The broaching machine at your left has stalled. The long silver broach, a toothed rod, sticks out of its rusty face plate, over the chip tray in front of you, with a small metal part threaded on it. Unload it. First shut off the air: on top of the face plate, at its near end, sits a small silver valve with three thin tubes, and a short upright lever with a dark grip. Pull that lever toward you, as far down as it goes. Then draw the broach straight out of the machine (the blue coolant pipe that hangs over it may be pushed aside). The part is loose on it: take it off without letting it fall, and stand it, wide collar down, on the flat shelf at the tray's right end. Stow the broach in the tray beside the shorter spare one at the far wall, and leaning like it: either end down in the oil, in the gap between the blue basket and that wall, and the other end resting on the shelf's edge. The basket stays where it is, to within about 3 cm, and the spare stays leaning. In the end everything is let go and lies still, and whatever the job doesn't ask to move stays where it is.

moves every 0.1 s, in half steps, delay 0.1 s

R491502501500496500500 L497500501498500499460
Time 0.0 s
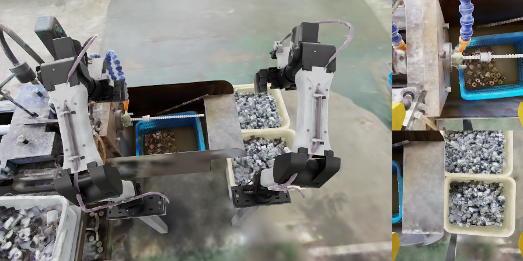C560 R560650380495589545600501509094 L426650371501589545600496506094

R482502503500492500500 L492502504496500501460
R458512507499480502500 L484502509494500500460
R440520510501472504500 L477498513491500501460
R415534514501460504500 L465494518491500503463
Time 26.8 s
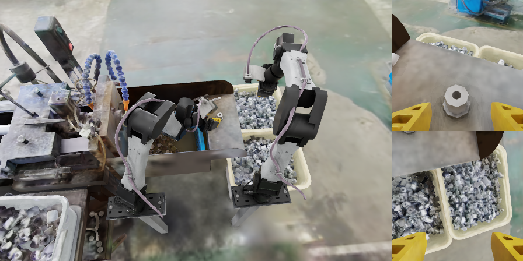C560 R559687409476593527511474596050 L518717397583538540544495411049

L473416487510504495500
L478428489510504495500
L486448491509504497500
L489460494509502497500
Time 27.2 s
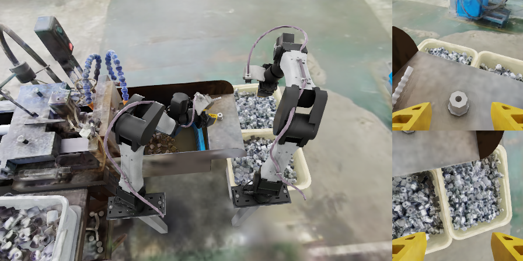C560 R559687409476593527511474596050 L515710396584537539544496410049

L493464496509502497500
L492466497507502498500
L492464497509502497500
L494462500509502497500
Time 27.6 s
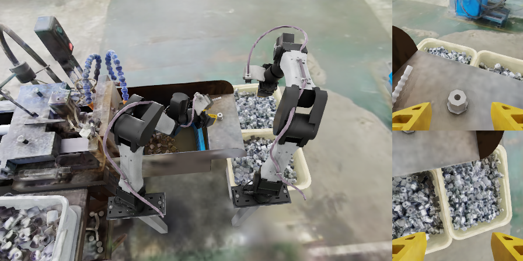C560 R559687409476593527511474596050 L515710395584538539544496410049

L496466501508502496500
L498480499
L499494497
hold
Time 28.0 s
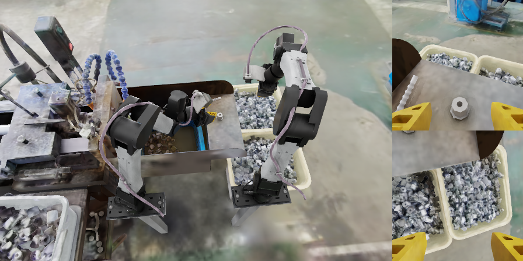C560 R559687409476593527511474596050 L515706395585535539543498410049

hold
hold
hold
hold
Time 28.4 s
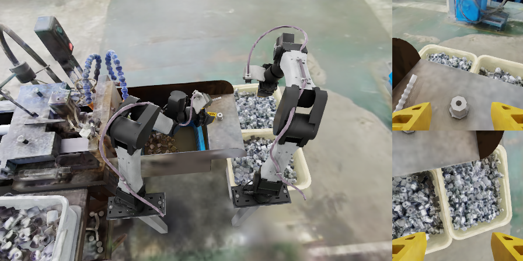C560 R559687409476593527511474596050 L514706395585535539543498410049

hold
hold
hold
hold
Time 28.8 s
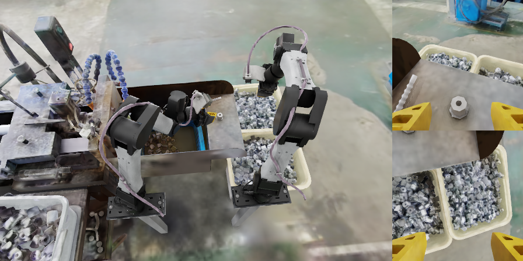C560 R559687409476593527511474596050 L514706395585535539543498410049

hold
hold
hold
hold
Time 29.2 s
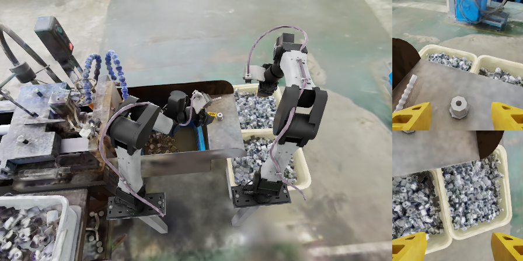C560 R559687409476593527511474596050 L514706395585535539543498410049

done
